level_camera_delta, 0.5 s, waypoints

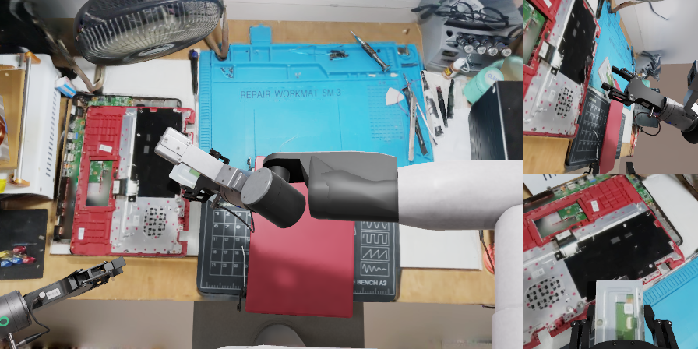R -118 913 198, -51 81 30, 51 0 86, 59. L -237 836 26, 81 42 41, 38 -91 19, 33. Camera 987, 0 98 21, 100 0 0

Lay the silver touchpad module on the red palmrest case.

R448514499500492499459 L500500500500500500501
